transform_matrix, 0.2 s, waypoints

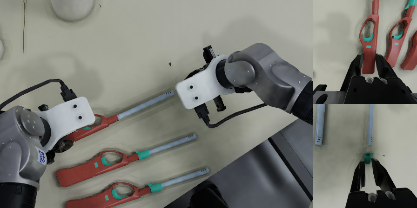R 307 -185 20, 33 42 -85, 94 -10 31, 13. L 348 57 35, -2 -25 -97, -99 13 -1, 29. Camera 157 -11 827, 19 -12 -97, -54 -84 0
right matrix: -0.046 0.944 0.326 0.307 0.904 -0.099 0.416 -0.185 0.425 0.313 -0.849 0.020; gripper: 0.013
left matrix: -0.129 -0.991 -0.018 0.348 -0.961 0.129 -0.245 0.057 0.245 -0.015 -0.969 0.035; gripper: 0.029

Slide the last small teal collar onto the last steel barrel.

right matrix: -0.044 0.938 0.343 0.311 0.900 -0.112 0.421 -0.176 0.434 0.327 -0.840 0.022; gripper: 0.001
left matrix: -0.129 -0.991 -0.017 0.348 -0.961 0.130 -0.244 0.058 0.244 -0.015 -0.970 0.035; gripper: 0.017
